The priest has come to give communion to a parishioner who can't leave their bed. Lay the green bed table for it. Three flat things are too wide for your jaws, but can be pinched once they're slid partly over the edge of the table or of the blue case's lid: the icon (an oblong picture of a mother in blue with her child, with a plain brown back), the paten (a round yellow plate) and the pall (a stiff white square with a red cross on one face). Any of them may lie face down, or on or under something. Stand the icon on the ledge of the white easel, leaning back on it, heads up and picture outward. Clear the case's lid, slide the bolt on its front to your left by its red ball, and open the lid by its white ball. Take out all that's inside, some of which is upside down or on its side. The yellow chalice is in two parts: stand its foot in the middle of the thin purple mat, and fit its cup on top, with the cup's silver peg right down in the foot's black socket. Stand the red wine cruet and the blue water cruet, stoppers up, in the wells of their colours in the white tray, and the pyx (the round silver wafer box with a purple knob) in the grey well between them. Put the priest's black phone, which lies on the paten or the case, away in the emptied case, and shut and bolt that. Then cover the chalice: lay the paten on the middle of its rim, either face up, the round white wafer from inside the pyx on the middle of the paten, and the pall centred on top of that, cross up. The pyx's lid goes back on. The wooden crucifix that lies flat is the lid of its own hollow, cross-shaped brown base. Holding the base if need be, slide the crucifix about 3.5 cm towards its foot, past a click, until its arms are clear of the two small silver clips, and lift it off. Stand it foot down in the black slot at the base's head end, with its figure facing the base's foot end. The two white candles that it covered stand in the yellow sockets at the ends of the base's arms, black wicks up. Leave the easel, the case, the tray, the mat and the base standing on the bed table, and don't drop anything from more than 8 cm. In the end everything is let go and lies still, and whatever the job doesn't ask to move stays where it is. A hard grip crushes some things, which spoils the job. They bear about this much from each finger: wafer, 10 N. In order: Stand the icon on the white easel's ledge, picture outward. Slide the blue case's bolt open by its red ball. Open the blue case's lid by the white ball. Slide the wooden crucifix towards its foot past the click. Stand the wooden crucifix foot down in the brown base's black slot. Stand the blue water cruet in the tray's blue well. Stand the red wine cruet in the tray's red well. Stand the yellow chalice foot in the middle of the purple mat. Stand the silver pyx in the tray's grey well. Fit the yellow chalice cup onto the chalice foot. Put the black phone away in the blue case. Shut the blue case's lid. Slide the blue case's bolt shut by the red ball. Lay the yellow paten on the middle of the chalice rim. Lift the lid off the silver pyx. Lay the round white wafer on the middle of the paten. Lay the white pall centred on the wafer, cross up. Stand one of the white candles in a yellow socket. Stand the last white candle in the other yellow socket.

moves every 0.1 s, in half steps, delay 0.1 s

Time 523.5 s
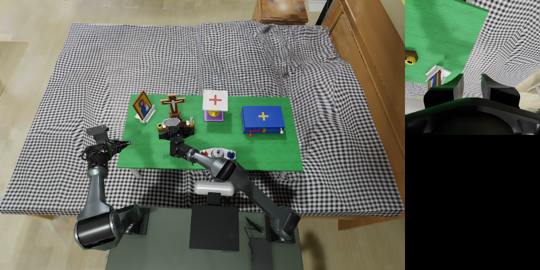C562 R473762400490565576401500487024 L413726356483585550405500469025

R501508514
R503510514
R503510514
R502512516
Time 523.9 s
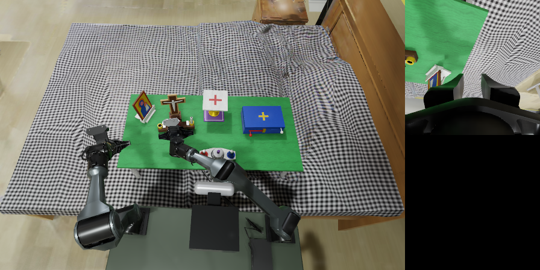C562 R472764401490565576401500487024 L413726356483585550405500469025

R502512518
R503506514
R505500512
R505496510
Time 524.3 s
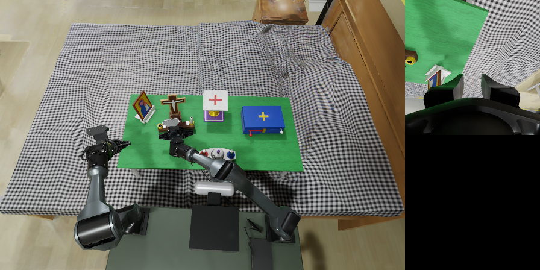C562 R472767402490565576401500487024 L413726356483585550405500469025

R503494508
R503496508
R503496508
R503496506
R502498504
hold
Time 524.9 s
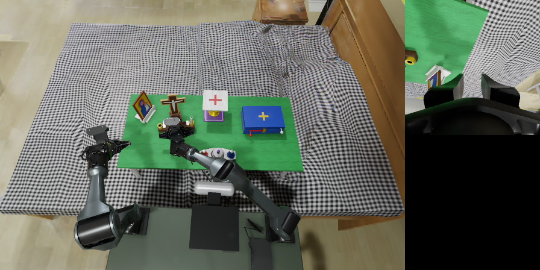C562 R473766403490565575401499488024 L413726356483585550405500469025

hold
R500500500500500500494
R500500500500500500494
R500500500500500500489
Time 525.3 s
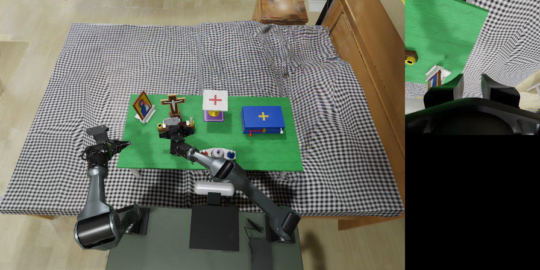C562 R473766403490565575401499488020 L413726356483585550405500469025

R500500500500500500490
R500500500500500500492
R502500500500500500493
R502500500500500500495
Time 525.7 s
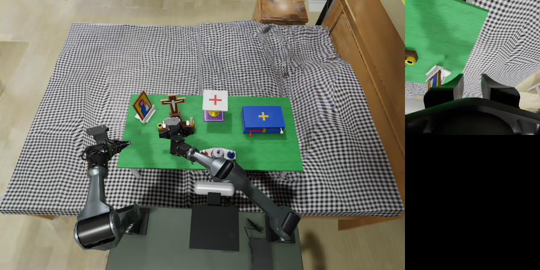C562 R473766403489565575401498487012 L413726356483585550405500469025

R502500500500500498495
R502500500500500498504
hold
hold
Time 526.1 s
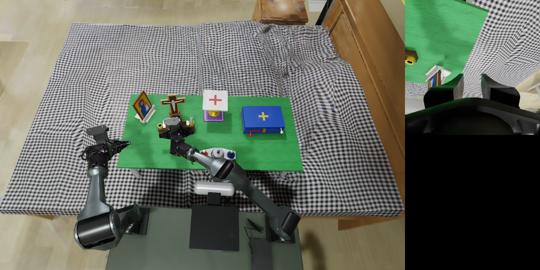C562 R473766403489565575401499487012 L413726356483585550405500469025

hold
R502486500
R502472500
R502460500
R500448502
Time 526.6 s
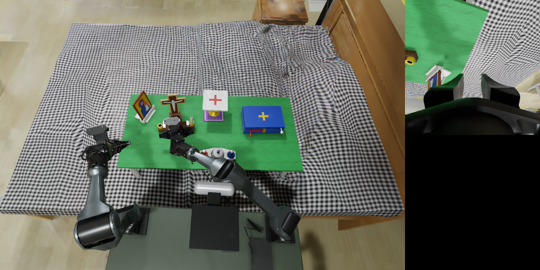C562 R473765403490566575401499487012 L413726356483585550405500469025

R500456502
R500470502
R500484502
R500492502
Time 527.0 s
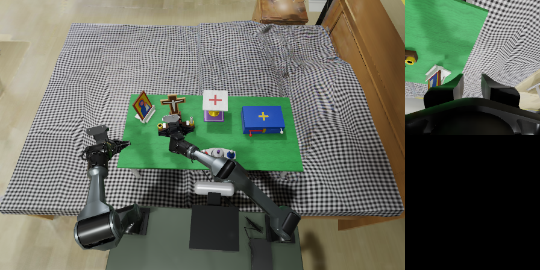C562 R473760403490565575401499487012 L413726356483585550405500469025

R500492502
R500492502
R500492502
R498492502
R498494502
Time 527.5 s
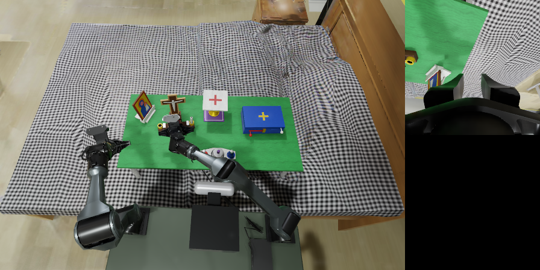C562 R473760403490565575401499487012 L413726356483585550405500469026

R498496500
hold
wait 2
R502476498502496500500 L526494503495500492507
R506452495502494498500 L553488505490498483507
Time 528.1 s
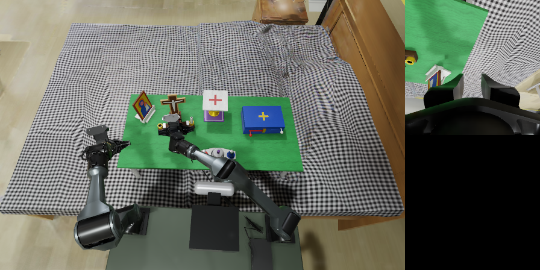C562 R473759403490565575401499487012 L413726356484585551405500470027

R515436490503484494500 L577488504485496473500
R521430486505476489500 L588494499479494468500
R521444484505474487500 L582500498477494470500
R524452482507470485500 L586502498477492468500
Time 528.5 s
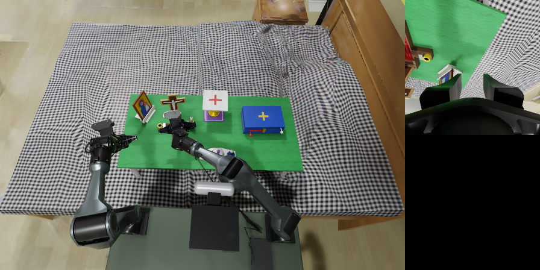C562 R476747402487564575402502481012 L423722359492588547406508468032

R530458475506466483500 L592504497475492466500
R526468477507468487500 L580504494477494470500
R530472475507468487500 L584504492475494468500
R535476470507464487500 L590504491472494465500
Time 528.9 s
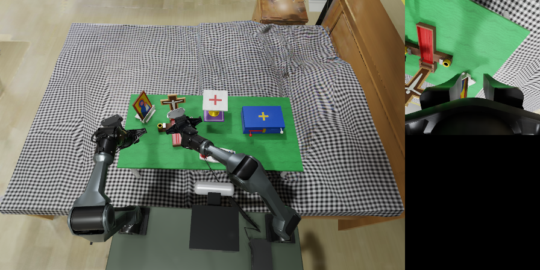C562 R482738398480563575407511466012 L435721361504592539409520463032

R529486471505470487500 L579506490475494470500
R533490469505468487500 L583506488475494468500
R539492464505466487500 L589506489472494465500
R531500467503470490500 L579506486475496468500
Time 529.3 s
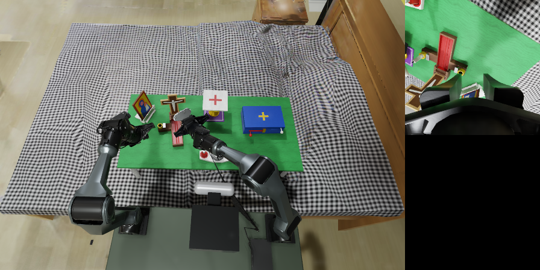C562 R489731394472561574415519452012 L447720362517593532414530458032

R537504464505468489500 L585504486473496467500
R542506460505466489500 L593504485472496465500
R534514462503470492500 L581504482475498468500
R538514460505468493500 L585502482473498467500
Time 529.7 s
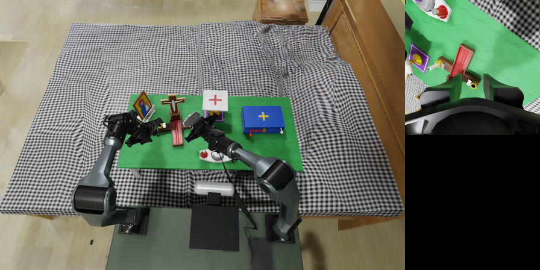C562 R497727389464559572426528439012 L458720364530592525421539452032

R544518453505466493500 L593500481470498463500
R536522458502472496500 L584500480473498467500
R540526458502472496500 L586500477472498465500
R548530453502472496500 L590498479472498465500
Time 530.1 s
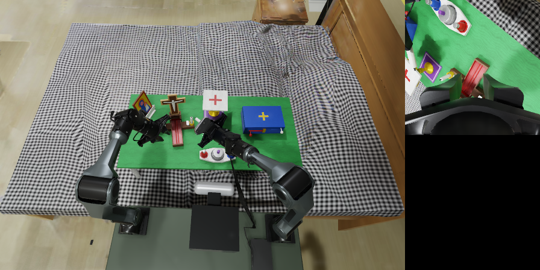C562 R506724383455556569438536430012 L469721366542589518429545446032

R548534455502474496500 L588494479474498464500
R550536453502474498500 L590492479474498464500
R552538453502476502500 L591492481474498462500
R551538451502476504500 L591490483476498462500
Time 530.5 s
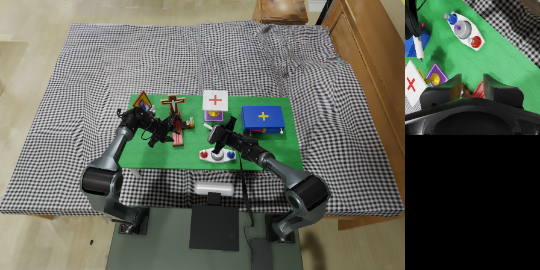C562 R516723376447554565453545424012 L480722366554584512437549440032

R549544451502474504500 L593490483476498460500
R549548451501474506500 L597486482476498460500
R545548451501474508500 L595484481474498460500
R523540466495482511500 L601484480474498458500
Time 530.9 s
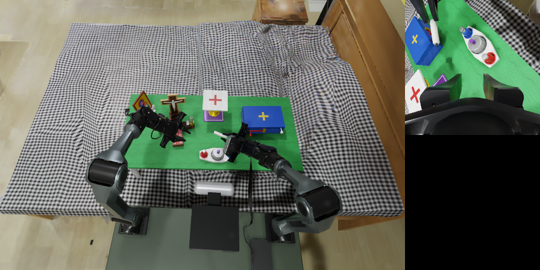C562 R528726368440552561467554422012 L491725368565576507447552433032

R500530484491492513500 L601482480474498456500
R487524495487500515500 L597480480476500458500
R486524499486504517500 L584478480480500462500
R488526501484504518500 L574472477483502466500
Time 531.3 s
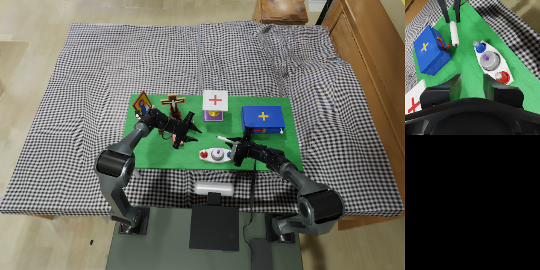C562 R531727365436551558475558422012 L504728370575566505458552426032

R488526501482506518500 L564468476485504469500
R490522503483506516500 L556468472485506471500
R494516505487506511500 L549464471487506473500
R496508504493504509500 L545460471487506475500
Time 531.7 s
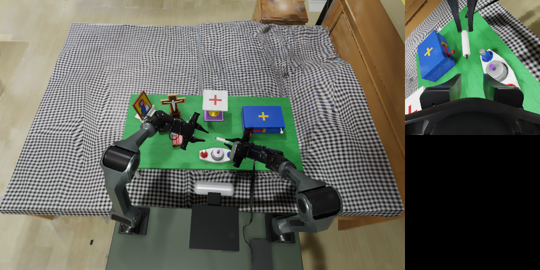C562 R530729364434550556472552420012 L510730371579561504464552423032

R498502502496504504500 L543458472489506475500
L541458470489506475500
L541458470489506475500
L537456470487508475500
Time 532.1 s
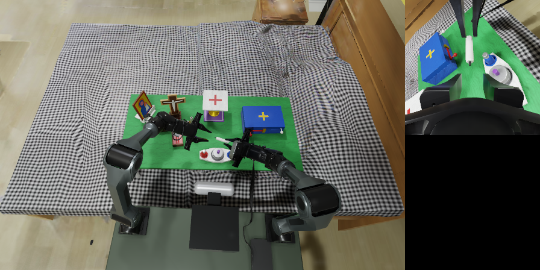C562 R529730365434550556468549419012 L514731371581558504467552422032

L531456469490508477500
L527454467490508479500
L525450465492510479500
L525450465492510481500
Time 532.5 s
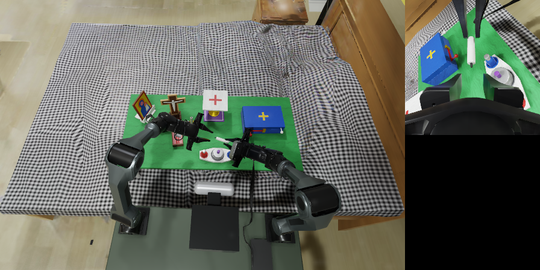C562 R529730365434550556468549419012 L515732372582557504468552421032

L523450466492508481500
L523450466492508481500
L519454466492510481500
L515464468492510485500
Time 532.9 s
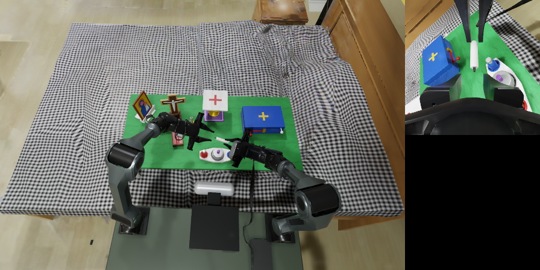C562 R529730365434550556468549419012 L517729371584554504470552420032

L509476473495508490500
L504488483497506494500
L501496490
L500500496
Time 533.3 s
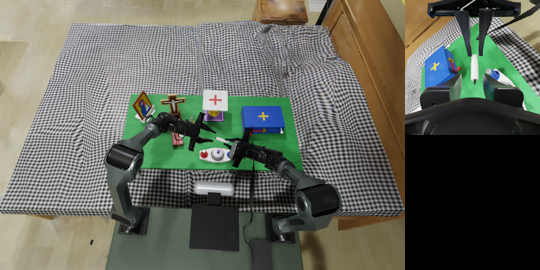C562 R529730365434550556468549419012 L518726368587550500470552420032

hold
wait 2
L506512503496498502500
L513522505
L513520505
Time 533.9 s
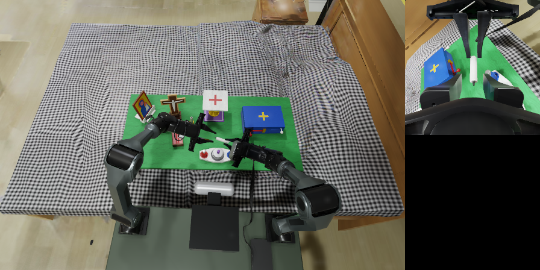C562 R529730365434550556468549419012 L519726367587549499469552420032

L519522506
L521520508498496504500
L521518510
L515514511
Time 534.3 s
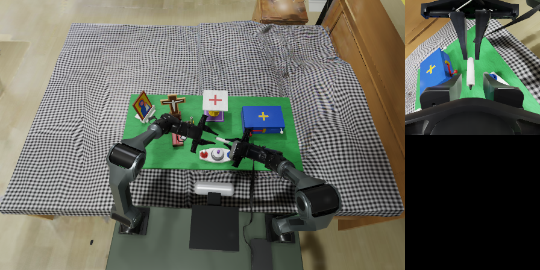C562 R529730365434550556468549419012 L521728367587550497469550420032

L513512511
L515514511
L519514510
L519514510500498504500
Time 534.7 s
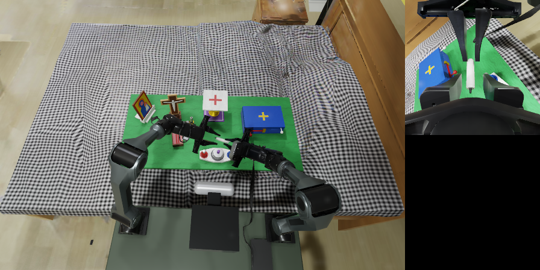C562 R529730365434550556468549419012 L523729367586550497468550419032

L513510511
L507508511
L503508510
L501510510
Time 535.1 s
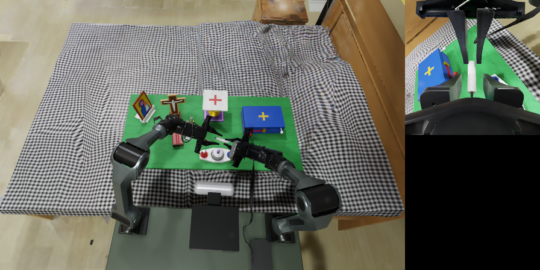C562 R529730365434550556468549419012 L525730367586550497468550419032

L501510510
L501508510
L501508506
L500504504
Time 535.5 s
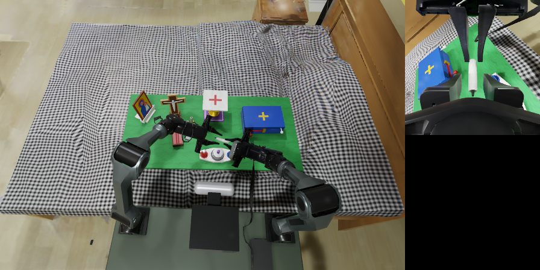C562 R529730365434550556468549419012 L525730368586551498469550419032

hold
hold
hold
L500500500500500500494
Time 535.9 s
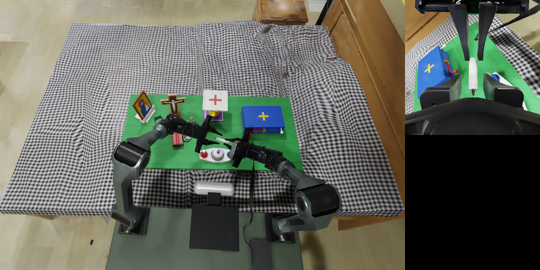C562 R529730365434550556468549419012 L525731368586552498468550419032

L500500500500500500494
L500500500500500500488
L500500500500500500488
L500500500500500500488
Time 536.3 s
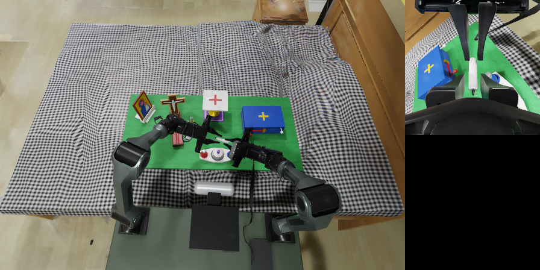C562 R529730365434550556468549419012 L525731368586552498468550419020

L500500500500500500490
L500500500500500500492
L500498500500498500493
L500498500502498500495
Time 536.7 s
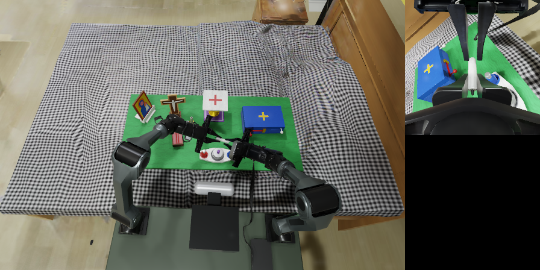C562 R530730365434550556468549419012 L525731368586552498468550419012

L500500500502500500495
L500500500500500500504
hold
hold
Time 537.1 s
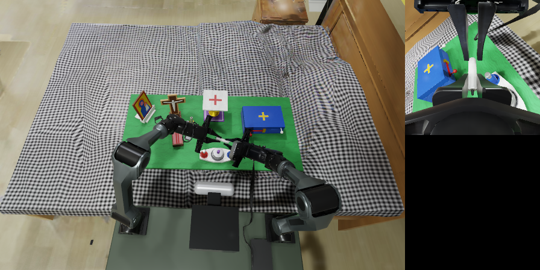C562 R530730365435550556468549419012 L525731368585552498468550419012

hold
R498500500500498500518
R500500500500498500518
R500500500500498500511
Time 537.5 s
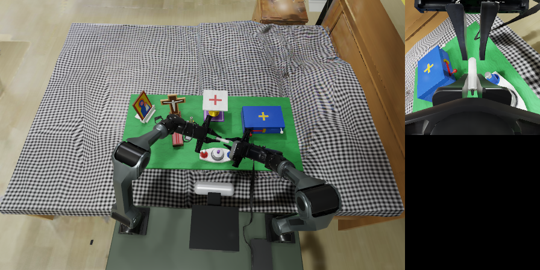C562 R530730365434550556469550419023 L525731368585552499468550419012

hold
hold
hold
hold
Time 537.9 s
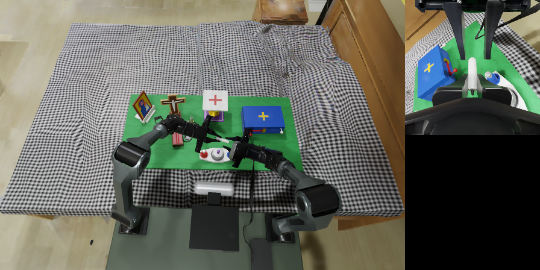C562 R529730364434550556470550419029 L525731368585552499468550419012

hold
R510494495
R517488488
R521484484
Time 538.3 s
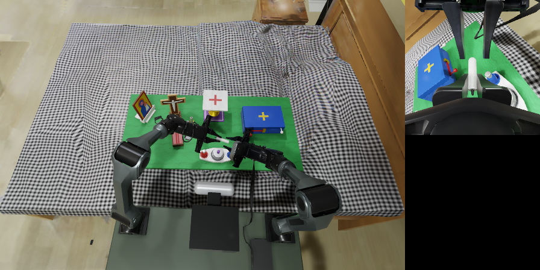C562 R530730364434550556469549419029 L525731368585552499468550419012

R518486480
R516492480
R514494483
R515496484
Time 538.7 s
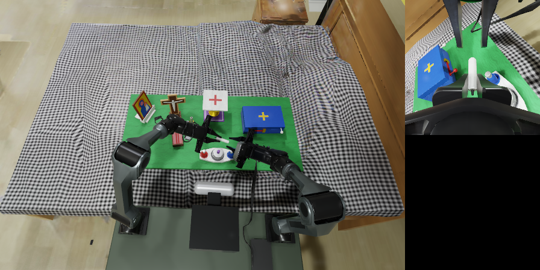C562 R533727362433550556469550419029 L525731368585552499468550419012

R515496484
R515498486
R511502491
R507504493
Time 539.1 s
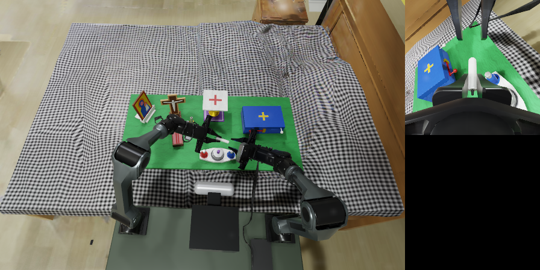C562 R535725361433549556470550419029 L525731368585552498468550419012

R506506495
R504506498
R504506500
R504506498
R504506500
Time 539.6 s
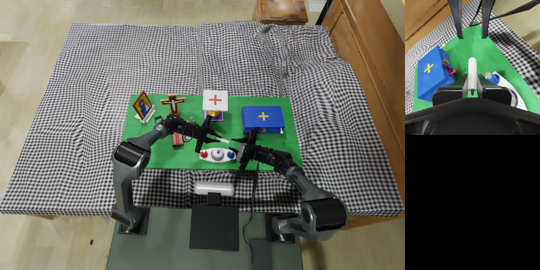C562 R535725360433549555470550419029 L525731368585552498468550419012

R504504500
R504502502
R504502504
R502502504
